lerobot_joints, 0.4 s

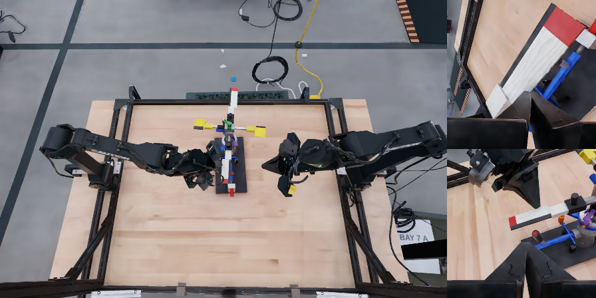R joints 12 68 68 -38 16 25, -28 -109 284, 11 80 -59, 95 -27 -18, 0. L joints -6 89 65 -21 -21 62, 16 32 179, 28 -69 -67, -38 57 -73, 0. Camera -300 -2 1023, 40 2 -92, 1 -100 -2
{"right_j1.pos": 11.7, "right_j2.pos": 67.9, "right_j3.pos": 67.7, "right_j4.pos": -37.7, "right_j5.pos": 15.8, "right_j6.pos": 25.2, "right_grip.pos": 0, "left_j1.pos": -6.2, "left_j2.pos": 89.2, "left_j3.pos": 64.7, "left_j4.pos": -21.4, "left_j5.pos": -20.7, "left_j6.pos": 62.3, "left_grip.pos": 0}

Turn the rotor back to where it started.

{"right_j1.pos": 11.7, "right_j2.pos": 67.9, "right_j3.pos": 67.7, "right_j4.pos": -37.7, "right_j5.pos": 15.8, "right_j6.pos": 25.2, "right_grip.pos": 0, "left_j1.pos": -5.1, "left_j2.pos": 101.2, "left_j3.pos": 78.3, "left_j4.pos": -22.7, "left_j5.pos": -20.1, "left_j6.pos": 63.1, "left_grip.pos": 0}
